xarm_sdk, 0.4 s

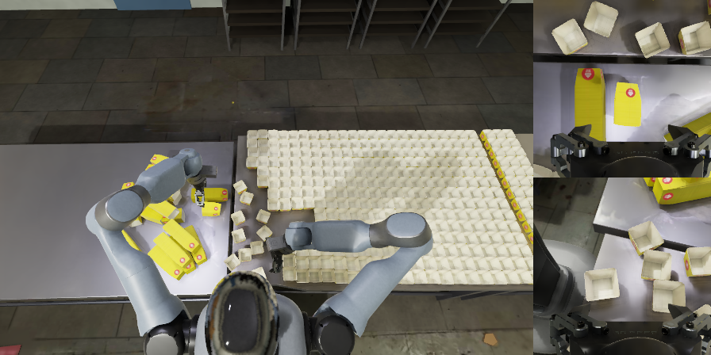R 284 -44 112, -6 39 -92, 97 23 4, 103. L 559 233 172, 0 1 -100, -100 -1 0, 103. Camera -5 -44 1328, 50 -1 -87, -2 -100 0
right.set_servo_cartesian([284.5, -43.8, 111.9, 177.6, -23.3, 104.2])
right.set_gripper_position(850)
left.set_servo_cartesian([558.6, 233.2, 171.5, 180.0, 0.3, -89.5])
left.set_gripper_position(845)

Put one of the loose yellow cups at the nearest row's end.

right.set_servo_cartesian([246.3, -28.5, 85.7, 180.0, -20.3, 111.6])
left.set_servo_cartesian([558.7, 233.2, 171.6, 180.1, 0.3, -89.5])
left.set_gripper_position(847)
